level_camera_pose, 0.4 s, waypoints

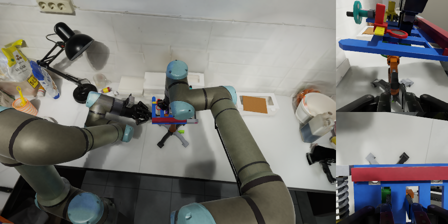R 29 784 532, -4 99 12, -100 -4 -4, 24. L -63 860 549, 87 50 3, 4 0 -100, 16. Camera 1053, 1 83 56, 100 -2 0
R507696383496599512400496496024 L484715387587550503504500400016

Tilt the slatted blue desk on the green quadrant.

R507697381495595532400496495000 L485715387586550504504501400000
